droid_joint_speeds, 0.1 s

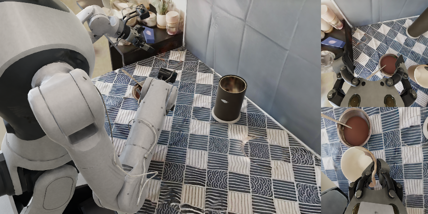R joints -72 -72 53 -110 -63 3 71, 372 -1 100, 35 47 -81, 66 -74 -15, 5. L joints 90 -83 -93 -126 78 -6 -64, 454 253 219, 79 -10 -60, -14 -99 -2, 121. Camera -67 -713 938, 36 61 -71, 86 -52 0

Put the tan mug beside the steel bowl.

[0.01, -0.03, -0.02, 0.00, -0.01, 0.02, 0.01, 1.00, 0.00, 0.00, 0.00, 0.00, 0.00, 0.00, 0.00, 0.00]
